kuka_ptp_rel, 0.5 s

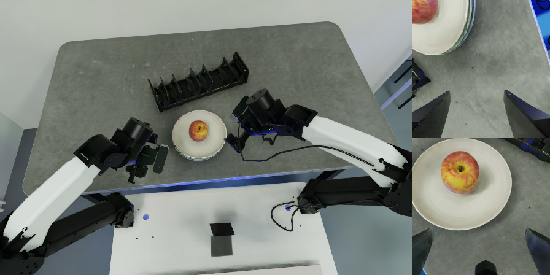R joints 46 66 53 -38 -3 -5, 222 -72 152, 38 48 -79, 78 -63 -1, 93. L joints -43 48 50 -66 -11 72, 162 198 151, 42 -15 -90, -82 36 -44, 54. Camera -157 38 831, 46 -2 -89, -7 -100 -1

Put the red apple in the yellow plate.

R: PTP_REL {A1 -0.13, A2 -0.27, A3 -0.04, A4 -0.23, A5 -0.08, A6 -0.10}
R: GRIP(93.8)
L: GRIP(54.2)
